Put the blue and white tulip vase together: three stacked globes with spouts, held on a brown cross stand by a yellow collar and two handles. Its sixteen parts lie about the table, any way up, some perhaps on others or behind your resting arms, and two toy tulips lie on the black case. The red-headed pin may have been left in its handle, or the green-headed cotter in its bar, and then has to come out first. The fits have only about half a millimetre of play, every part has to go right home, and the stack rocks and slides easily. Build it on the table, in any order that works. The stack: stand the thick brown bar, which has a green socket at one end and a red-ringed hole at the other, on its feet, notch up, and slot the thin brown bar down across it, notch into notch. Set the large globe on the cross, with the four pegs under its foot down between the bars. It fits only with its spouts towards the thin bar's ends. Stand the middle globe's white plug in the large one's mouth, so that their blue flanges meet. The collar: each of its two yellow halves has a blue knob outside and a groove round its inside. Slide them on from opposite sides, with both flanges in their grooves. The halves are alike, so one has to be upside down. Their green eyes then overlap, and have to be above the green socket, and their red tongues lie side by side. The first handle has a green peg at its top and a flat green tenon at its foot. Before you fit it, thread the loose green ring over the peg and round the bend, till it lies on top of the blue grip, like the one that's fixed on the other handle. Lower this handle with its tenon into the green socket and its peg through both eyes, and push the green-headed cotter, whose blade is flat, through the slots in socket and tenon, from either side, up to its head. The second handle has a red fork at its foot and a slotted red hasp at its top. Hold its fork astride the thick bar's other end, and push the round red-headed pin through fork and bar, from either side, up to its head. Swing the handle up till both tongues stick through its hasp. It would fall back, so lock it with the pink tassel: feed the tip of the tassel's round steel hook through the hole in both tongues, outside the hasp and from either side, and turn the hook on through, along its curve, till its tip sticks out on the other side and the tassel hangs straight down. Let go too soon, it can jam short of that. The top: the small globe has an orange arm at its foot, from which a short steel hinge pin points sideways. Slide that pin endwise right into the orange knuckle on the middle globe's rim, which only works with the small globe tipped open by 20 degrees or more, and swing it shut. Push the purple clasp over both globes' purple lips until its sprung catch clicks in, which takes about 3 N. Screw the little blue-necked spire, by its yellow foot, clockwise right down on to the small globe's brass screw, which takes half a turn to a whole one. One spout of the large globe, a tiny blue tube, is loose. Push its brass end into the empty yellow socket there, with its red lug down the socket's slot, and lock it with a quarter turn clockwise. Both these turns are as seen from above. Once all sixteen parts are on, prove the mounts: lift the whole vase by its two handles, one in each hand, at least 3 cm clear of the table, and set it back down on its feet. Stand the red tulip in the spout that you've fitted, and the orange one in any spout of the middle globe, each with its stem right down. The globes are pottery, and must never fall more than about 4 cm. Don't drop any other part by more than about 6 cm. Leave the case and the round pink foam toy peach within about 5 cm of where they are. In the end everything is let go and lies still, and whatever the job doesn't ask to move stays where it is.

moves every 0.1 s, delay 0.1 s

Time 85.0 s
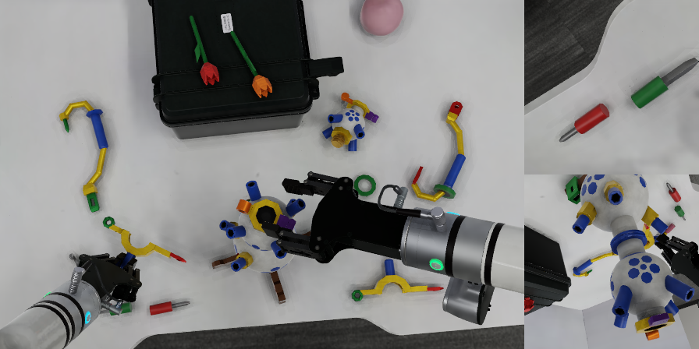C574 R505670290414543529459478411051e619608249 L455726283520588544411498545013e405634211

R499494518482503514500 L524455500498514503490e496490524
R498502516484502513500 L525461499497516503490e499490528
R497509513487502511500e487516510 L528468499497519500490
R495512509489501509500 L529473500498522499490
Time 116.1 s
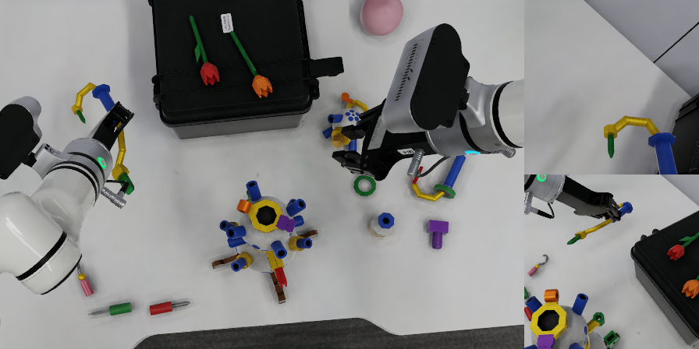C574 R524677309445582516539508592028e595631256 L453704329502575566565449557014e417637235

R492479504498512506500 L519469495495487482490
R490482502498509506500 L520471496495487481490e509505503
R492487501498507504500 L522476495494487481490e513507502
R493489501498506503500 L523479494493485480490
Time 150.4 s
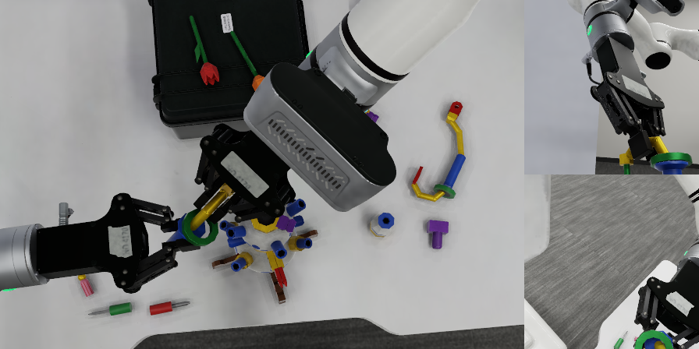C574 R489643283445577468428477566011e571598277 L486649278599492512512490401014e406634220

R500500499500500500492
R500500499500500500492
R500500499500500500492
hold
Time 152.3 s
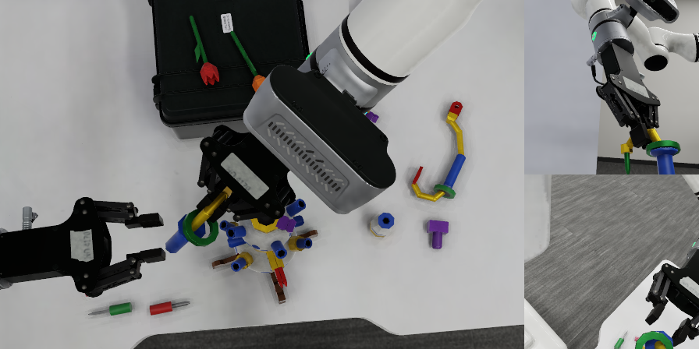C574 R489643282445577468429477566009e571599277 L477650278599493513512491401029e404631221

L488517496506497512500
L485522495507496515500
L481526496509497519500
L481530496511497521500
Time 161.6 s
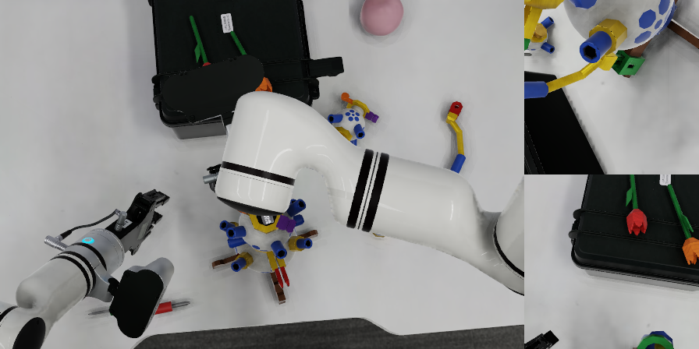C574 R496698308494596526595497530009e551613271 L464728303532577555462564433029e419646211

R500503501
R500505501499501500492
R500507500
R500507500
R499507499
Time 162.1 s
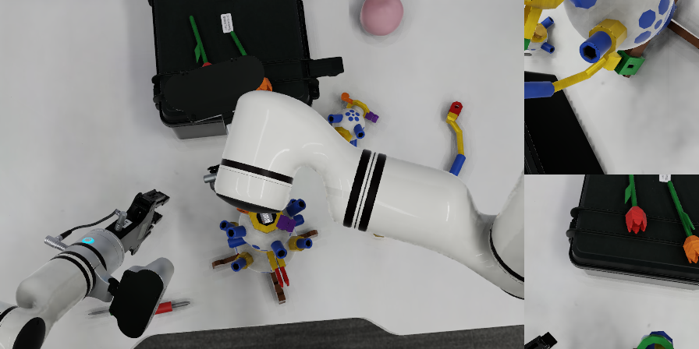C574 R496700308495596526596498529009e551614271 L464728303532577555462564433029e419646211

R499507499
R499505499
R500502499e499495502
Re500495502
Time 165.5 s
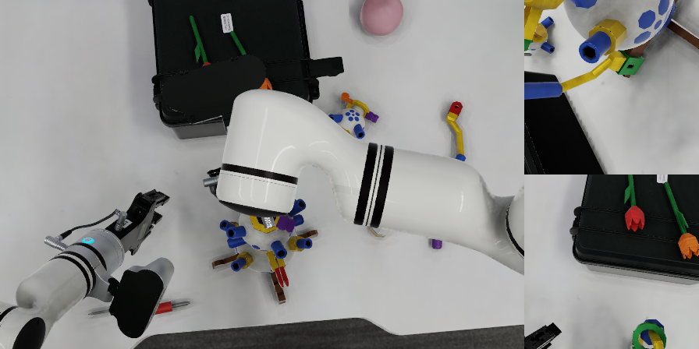C574 R496695306495597525596498529025e552609273 L464728303532577555462564433029e419646211

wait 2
R507496506 L503493501500503502500
R515493510500500501500 L507487502500505505500
R527489516500500502500 L512478505502507509500
R534486520500500503500 L516474505502509511500
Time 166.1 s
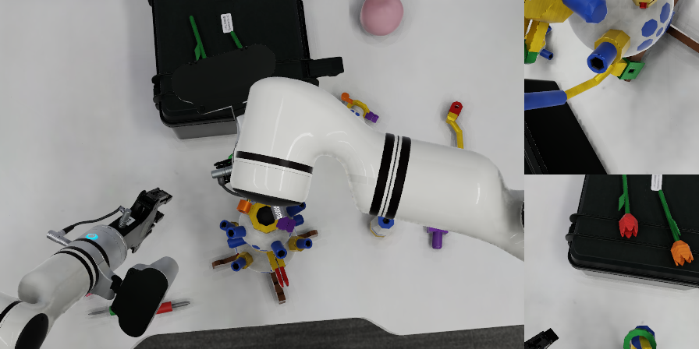C574 R499692308493596525595499530025e557608274 L466725303530579553456561434029e420645213

R545484523500501503500 L521468506502512513500
R552484523499501503500 L522464507502514515500
R559488517499501502500 L525462507502515515500e517499535
R562491511500501502500e555503488 L524462507501515515500e520497540
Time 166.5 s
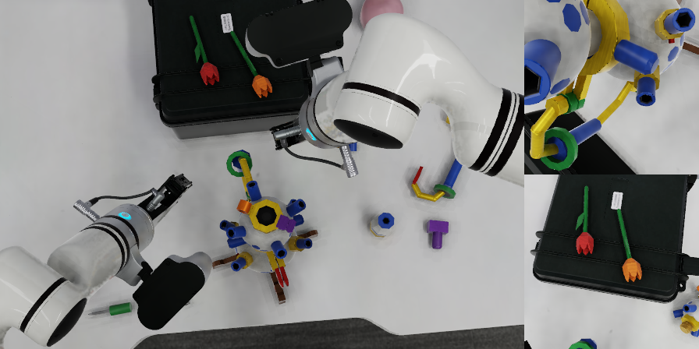C574 R516686317488596524595503532025e574606275 L474712305523584550434551445029e423645222

R562496502500502500500e550505484 L524462507500514514515
R564501496500503497500 L524462507501515514515
R554504489500502496500 L522465506500514512509
R547506487500502496500 L520469505500512511500
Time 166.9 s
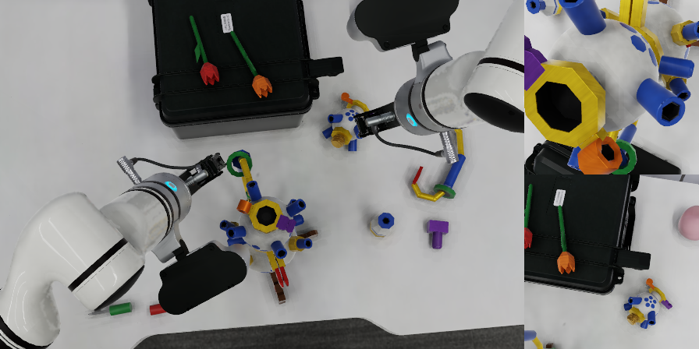C574 R538684318489596525595503531025e592606271 L483698308515588545415535460042e430641240

R538507485500502497500 L516474505500510509500
R533507486500502497500 L515478504499509507500
R524506488 L510483503499507506500
R519505491500500498500 L509486503500506505500
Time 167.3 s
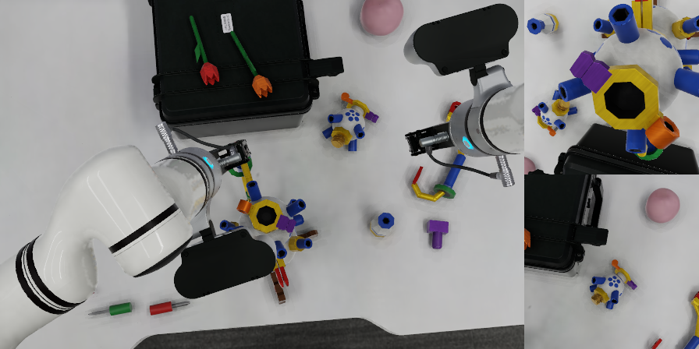C574 R552687314493596526596499529025e603606265 L489688310510590541407523472043e437634253

R510503495e505506494 L504493502500503502500
R504502498e501506497 L502497501
R500502498
R500502497
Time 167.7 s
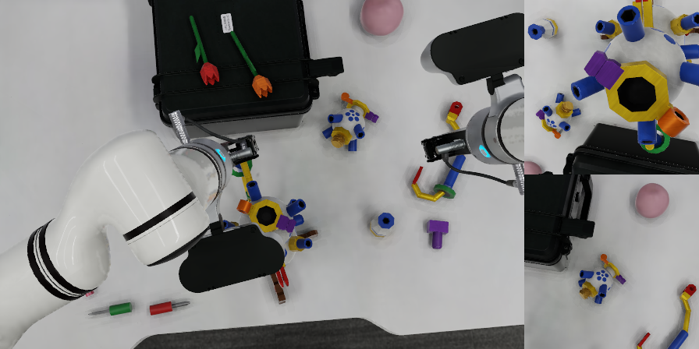C574 R556687313495596526596497529025e605607263 L490686310509591541405520476043e440631256

R500502498
R500501498
R500501498
R500501498
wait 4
L502507499500501501500
L503514498
L505522497499503501500
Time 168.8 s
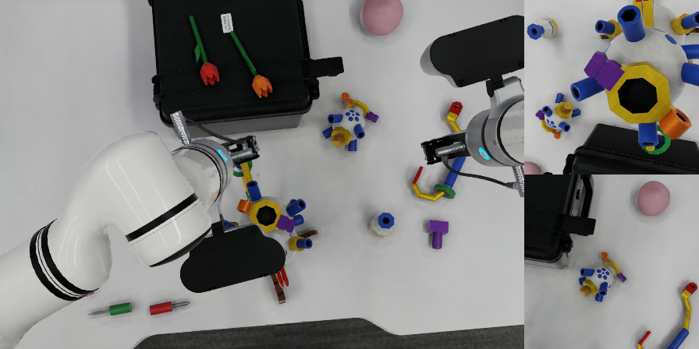C574 R556687312495596526596497530025e605608263 L491687310509591541405520476043e440632255

L506525497499504502500
L506525499500503501500
L507524501500503501500
L504520503
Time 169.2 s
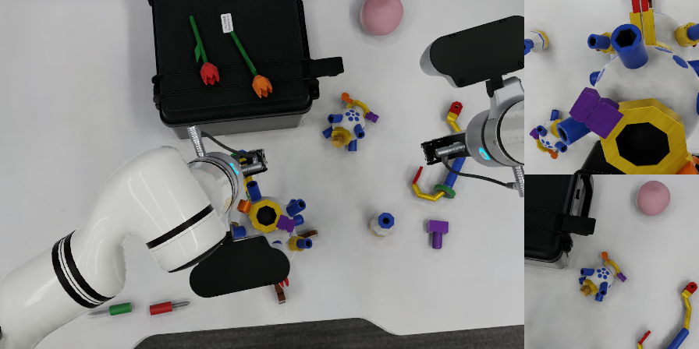C574 R556688312495596526596497530025e605608263 L493697310509591540404518480043e441635253

L504517504
L502513504e499497503
L501511503e498495504
L501504503
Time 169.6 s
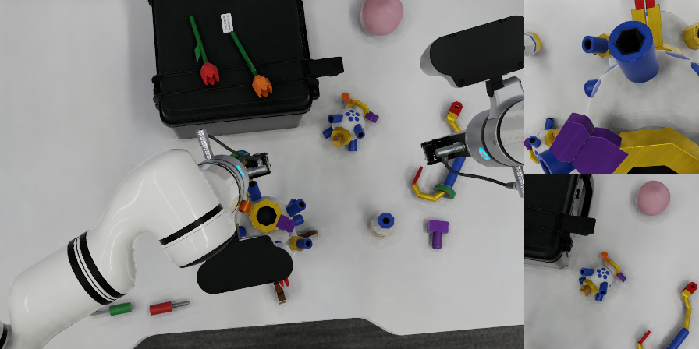C574 R556688312495596526596497530025e605608263 L494703311509592539403518481043e441635253

L501501501
L501500501500500500460
L501500500500500500460
L501500500500500500468
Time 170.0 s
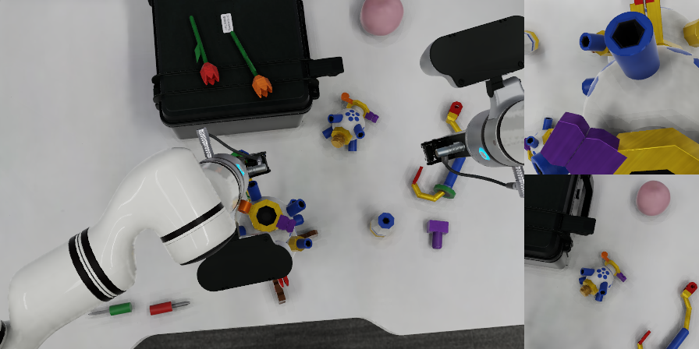C574 R556688312495596526596497530025e605608263 L494704312509592539403517481033e441634253

L501500500500501500468
L501500500500501500468
hold
hold
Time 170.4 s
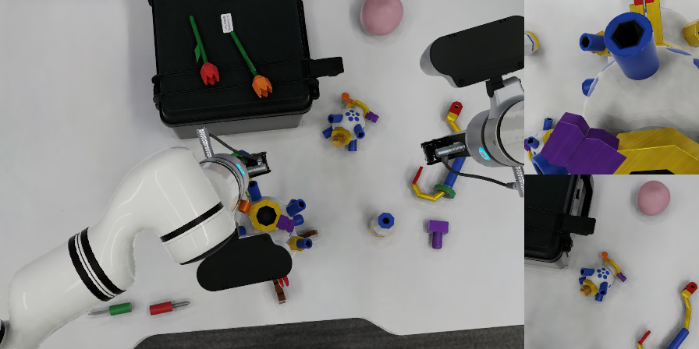C574 R556688312495596526596497530025e605608263 L494704311509592539403517481033e442634254

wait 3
L500500501496499501490
L501499502492497503490
L501499502490497504490
L502498502490498504490
L501499502491497504490
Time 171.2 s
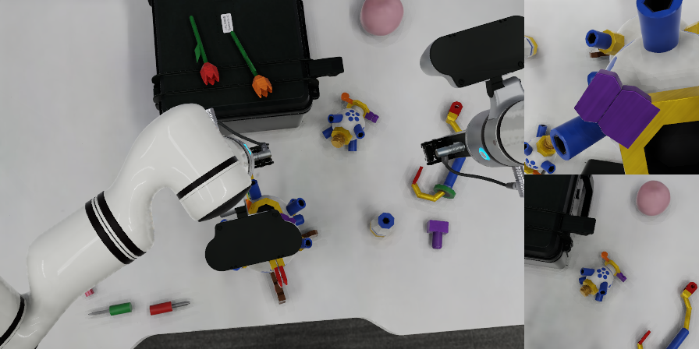C574 R556688312495596526596497530025e605608263 L494704312505596529403512477033e447629259

L502499502491497504490
L502500502491497504490e526475513
L502500502491497504490e529473511
L502500502495499502514
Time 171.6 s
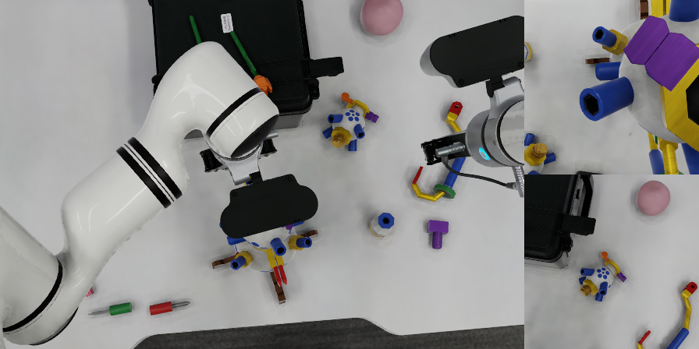C574 R556688312495596526596497530025e605608263 L494704313498599515404503471033e456621264

L502500501499500500512
L501500500500500500510
hold
hold
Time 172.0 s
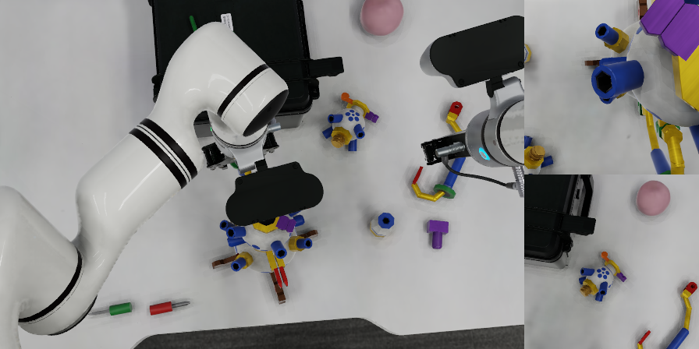C574 R556688312495596526596497530025e605608263 L494704314497599513404501471043e460618265

hold
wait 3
L500494499
L500487498
L499481498
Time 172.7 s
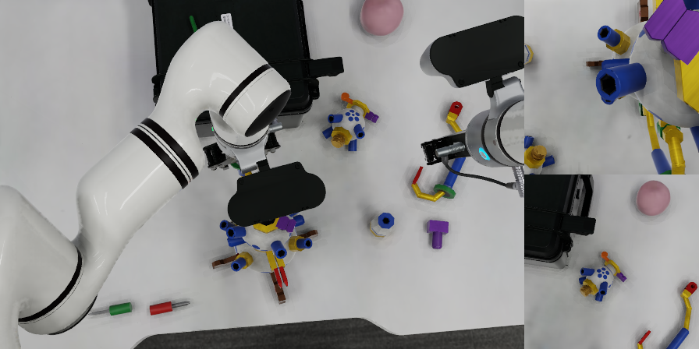C574 R556688312495596526596497530025e605608263 L495702313497599513404501471043e460617266

L499478498
L500486499
L500495500
L499500499
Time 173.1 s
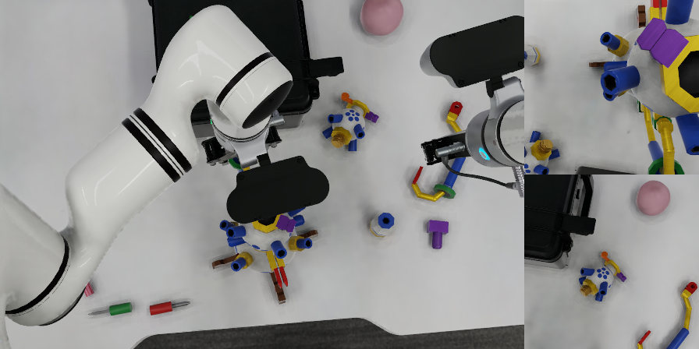C574 R556688312495597526596497530025e605608263 L495696313498599513404501471043e458616267

hold
R491500500499500502500 L492493498
R482499500498500503500 L484486497
R468496501497500505500 L472479496
R460495501496500507500 L466475494
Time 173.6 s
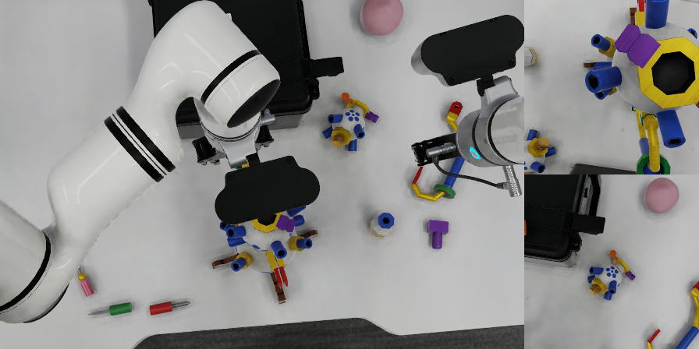C574 R551688311492597523596501529025e603608265 L491692312498599513404502471043e453615267

R450495499495499509500 L455477492
R445495499494499509500 L448480491
R441494499494499509500 L447491491
R441494499494499510500e464509512 L451500491e464512485
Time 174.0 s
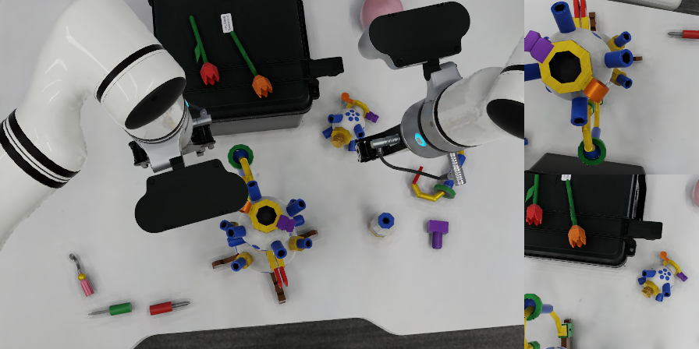C574 R532686310481597515595514529025e593610269 L474683308498599513404502471043e438616265

R447495498494499509519e467509509 L460508491e472515484
R455498496494499507519 L467512493
R461497497495499506512 L476512495
R466497499497499506500 L481509497
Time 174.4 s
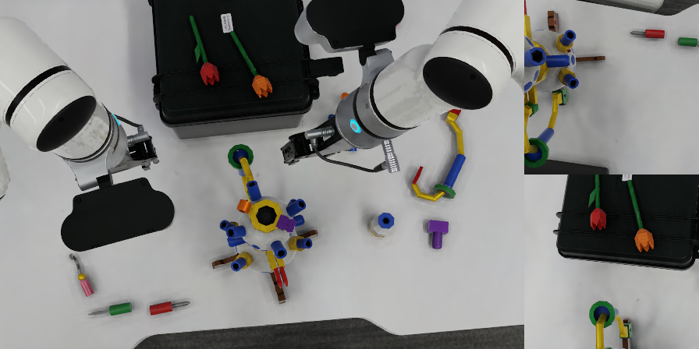C574 R513684308471595507592527527042e581612273 L460686304497599513404501471043e427620259

R474498499498500504500 L490505498
R480498500498500503500 L496502499
R488497501
R495498501
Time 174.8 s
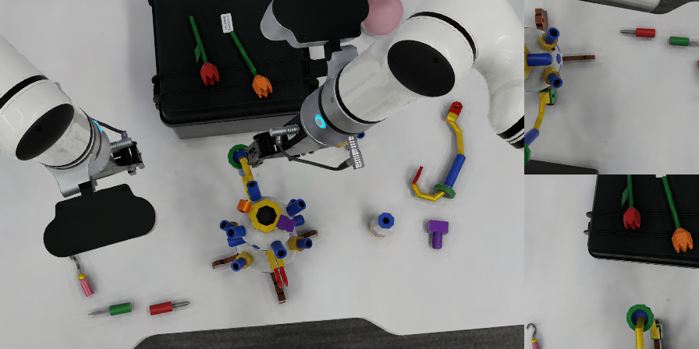C574 R504684308466594503591532527043e574612274 L456687304498599513404501471043e424621257

hold
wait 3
R496504502502501497500
R494509503504502494500
R490513502506502492500
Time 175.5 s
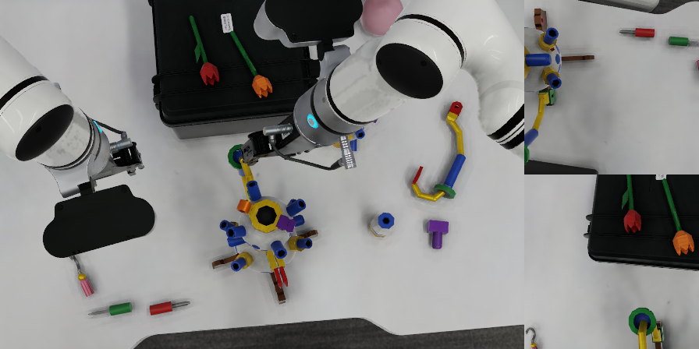C574 R503685308469595505592529526043e572611274 L456688304497599513404501471043e424621257

R488515502508502490500
R485517502508501489500
R483518502508501489500
R486519502507502491500
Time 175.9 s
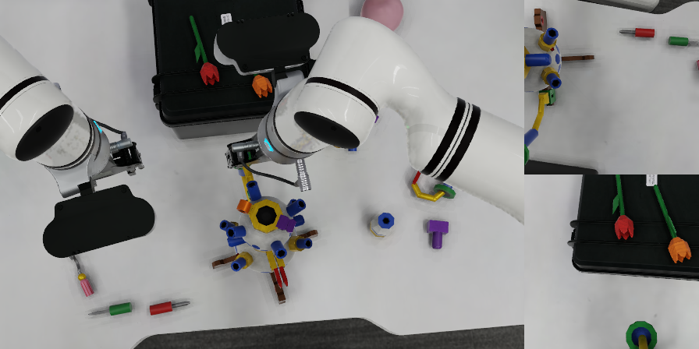C574 R499692310483597517596513523043e562612274 L456688304497599513404501471043e424621257

R487519501506501492500
R492519503504500495500
R493518503502500497500
R497516503
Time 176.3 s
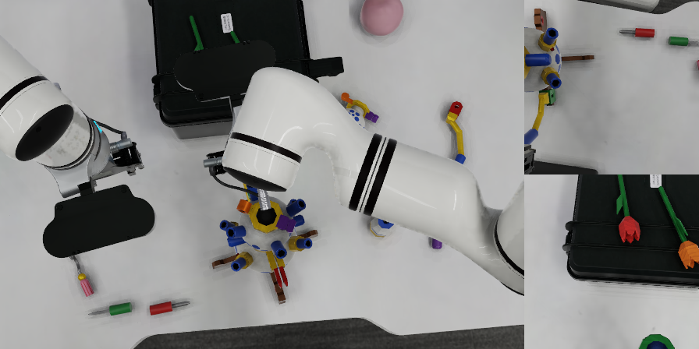C574 R495699311492597524598503522043e551613271 L456688304497599513404501471043e424621257

R497513502
R499507501
R501502501
R501500501500499500460
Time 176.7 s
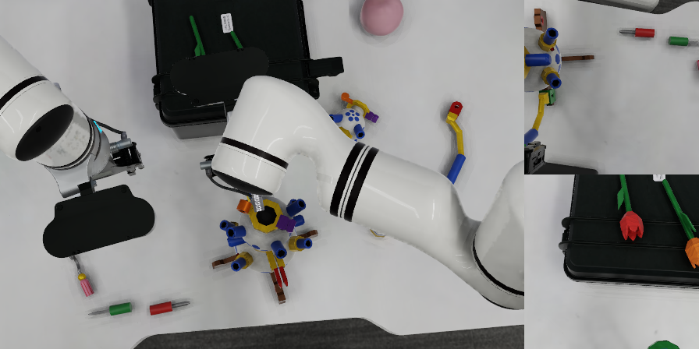C574 R494703312493597524598502521043e548614269 L456688304497599513404501471043e424621257

R501500501500499500460
R501500501500500500469
R501500501500500500469
R501500501500500500469
R501500501
R501500501
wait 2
R501499500501497500490
R501498499501494499490
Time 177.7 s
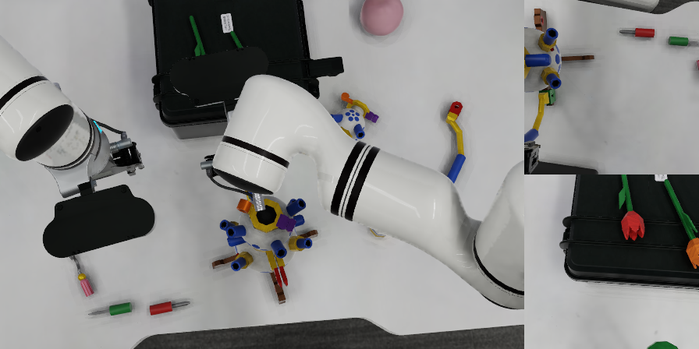C574 R495703312493597524597502523032e548615269 L456688304497599513404501471043e424621257

R501499500501493498490
R502501500501493498490
R501500500500496499514
R500500500500499500513
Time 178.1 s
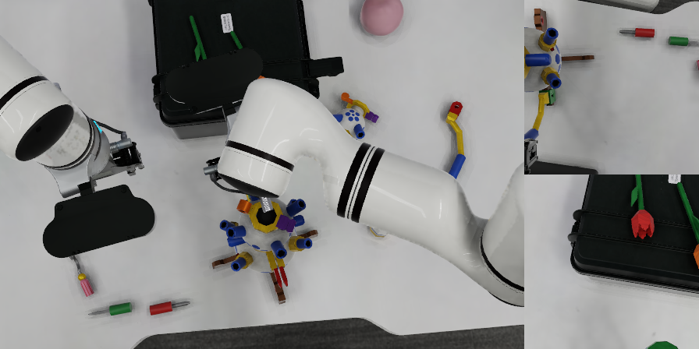C574 R495703311492597525595499532032e549615270 L456688304497599513404501471043e424621257

R500500500500500500510
hold
hold
hold
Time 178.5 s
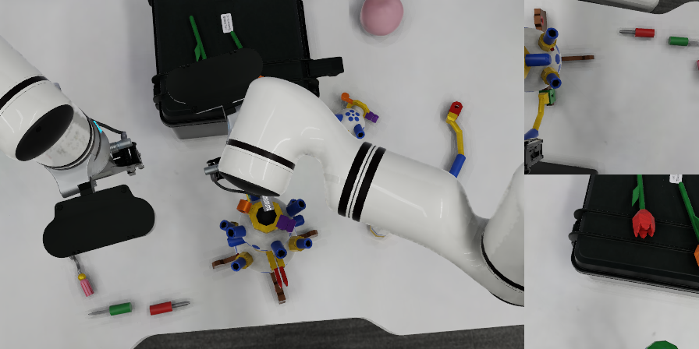C574 R495703311492597525595499532043e549614270 L456688304497599513404501471043e424621257

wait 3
R500493499
R501487497
R502481496
R502478495e509485508
R502486498e506488506
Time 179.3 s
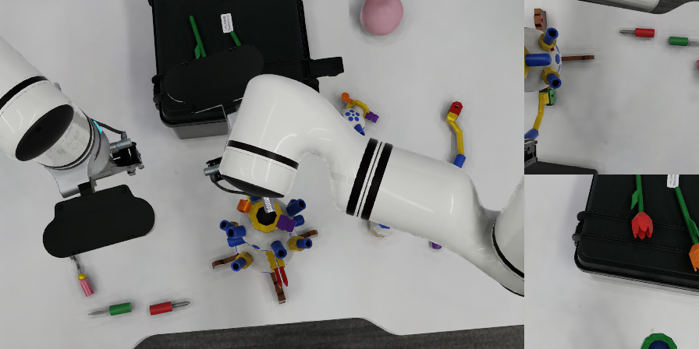C574 R495698310492597524595499532043e551613271 L456688304497599513404501471043e424621257

R501493501
hold
hold
hold
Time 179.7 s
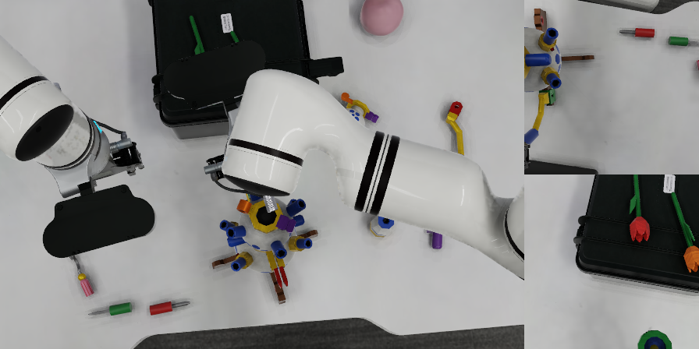C574 R496695310492597525595499532043e552610272 L456688304497599513404501471043e424621257

hold
L500503497499505500500
L499507494499509501500
L499512489498514501500
L500515486498518501500
L499518483498521502500
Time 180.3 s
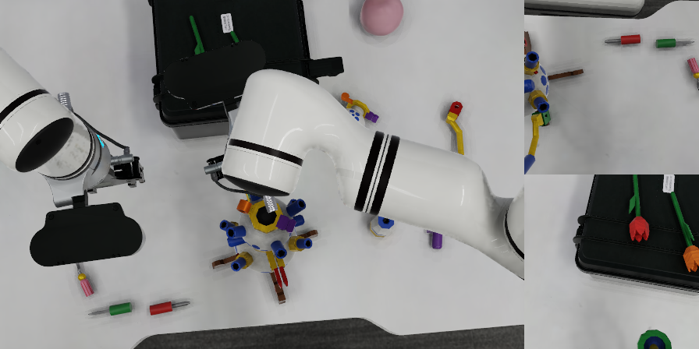C574 R496695309492597525595499532043e552610272 L456691301498599511401500487043e422622255

L499519481498524502500
L499520480497525501500
L499521480497525501500e495512487
L499521480498525501500e496513486
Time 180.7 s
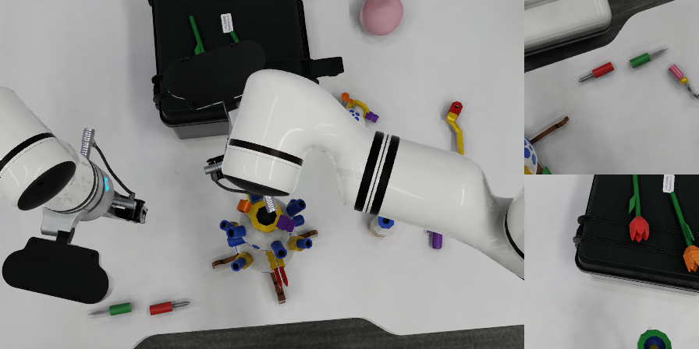C574 R496695309492597525595499532043e552610272 L456699293499600509403497524043e419625251

L500521479498524501500
L500521480497525501500
L499521481498525501500
L499521481498525500481
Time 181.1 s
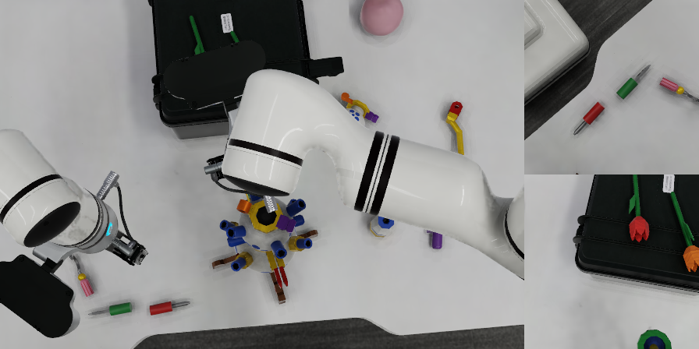C574 R496695309492597525595499532043e552610272 L456706286500600506417497555043e417628246

L499520480498525500481
L499520481498524500487e497508488
L499520481498524500500e498509488
L500518482498521500500
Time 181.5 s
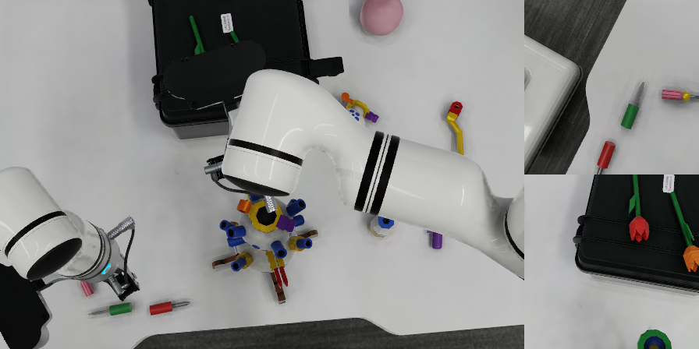C574 R496695309492597525595499532043e552610272 L456716278502600503447499585025e414630242

L500516484498519500500
L499514487499516500500
L498512489499514500500
L499509492499511499500
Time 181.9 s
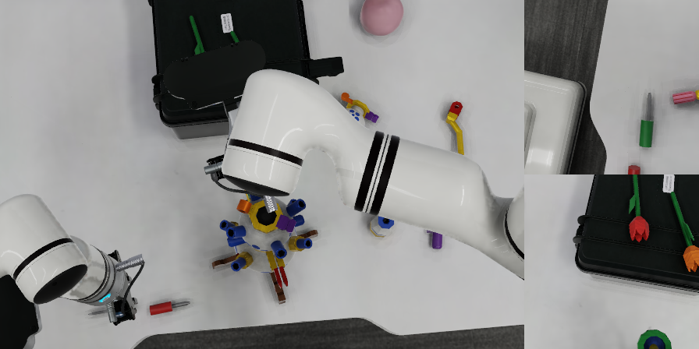C574 R496695309492597525595499532043e552610272 L456722271502600500473501596025e414632239

L500507494499508499500
L499504496500503500500
L500501498e501504496
hold
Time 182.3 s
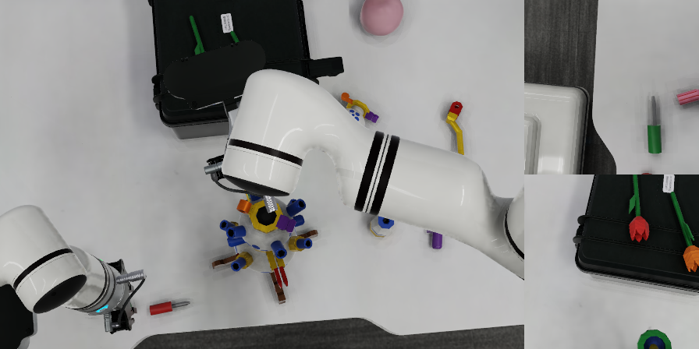C574 R496695309492597525595499532043e552610272 L456724269503600499482501598025e413632238

hold
hold
hold
L496506499
L492513499499501501500
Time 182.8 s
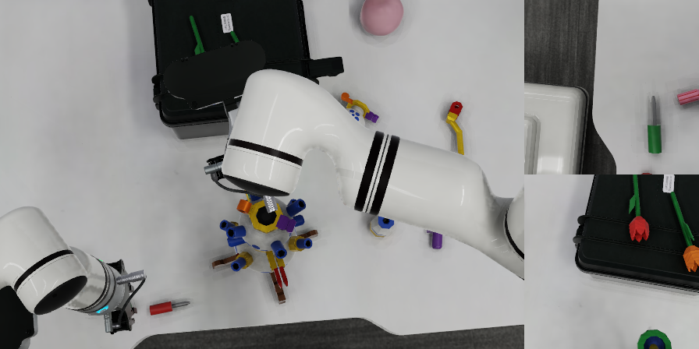C574 R496695309492597525595499532043e552610272 L456724269503600499481501598025e413632237

L489519498
L490522498
L490523497500500501500
L492523498
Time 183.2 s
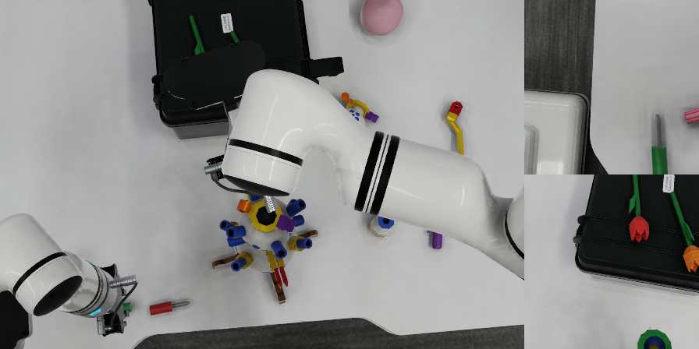C574 R496695309492597525595499532043e552610272 L451732268501600499483502598025e414634235

L497520499
L499517499
L501513499e508509495
L501511499e507508495
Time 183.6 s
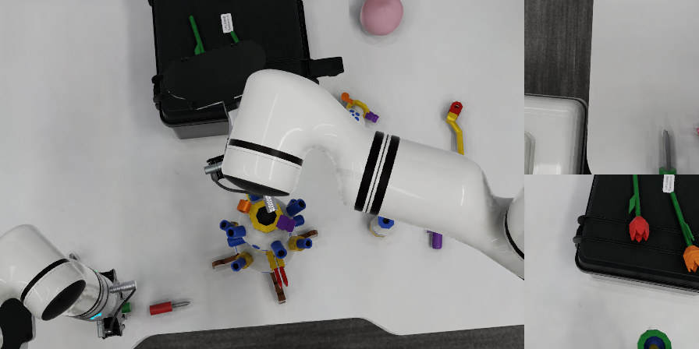C574 R496695309492597525595499532043e552610272 L450740268501600499483501599025e415637234

L501506499
hold
L500500501500500501475
L500500501500500501475
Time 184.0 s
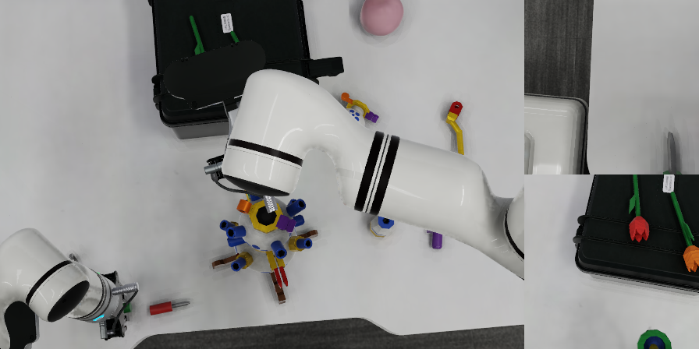C574 R496695309492597525595499532043e552610272 L450742268501600498483502598019e417638232

L500500500500500500487
L499501500500500500488
L499501500500500500488
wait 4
R502496500499496502500 L500490500
R504491499497493504500 L500480501500499500490
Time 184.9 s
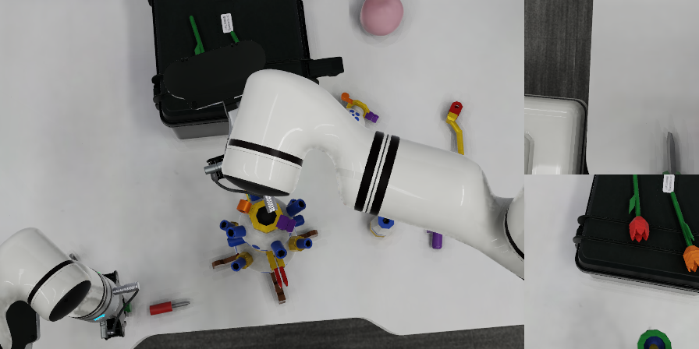C574 R496695309492597525595499532043e552610272 L450742268500600498483502598013e417638233

R508485501495490506500 L500474506500492499490
R510481501494488508500 L499472511500487497490
R513477502495485511500 L499472516499482496490
R516475502495482513500 L499473519498478496490
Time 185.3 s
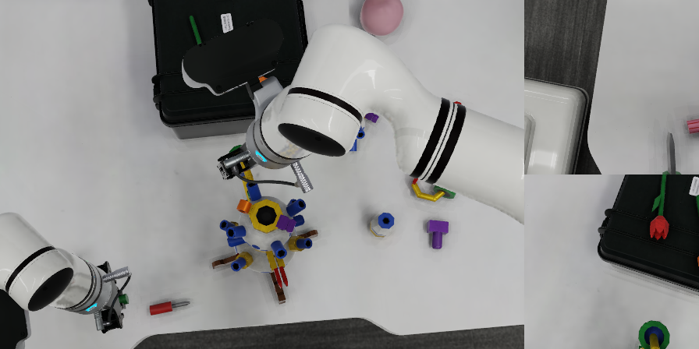C574 R498688308479597514586511551043e564608275 L450731270504600498469503595013e414635233

R519478503498482516500 L501474521497477495490
R521481502500483518500 L501475520497476495490e503499504
R523485501505484519500 L503476520497476495490e505501505
R522487502508485519500 L507478518496476494490
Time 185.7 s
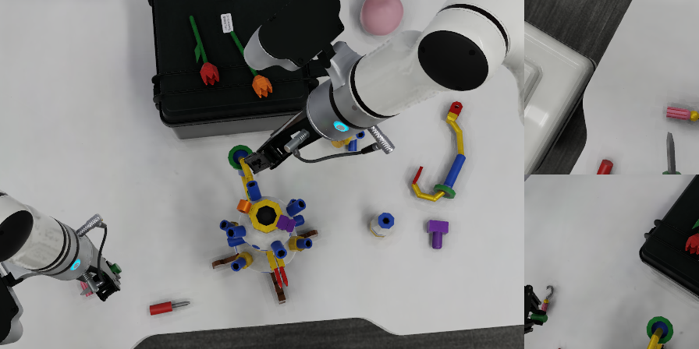C574 R503679308454589503561529574043e582611272 L450721279512599498438509578013e413633236

R523492500513487518500 L510479518495476495490
R522494500516490518500 L512479518495476495490
R523498498520493515472 L516479518495477495490
R522500500523496513472e528537447 L516480518495477495490
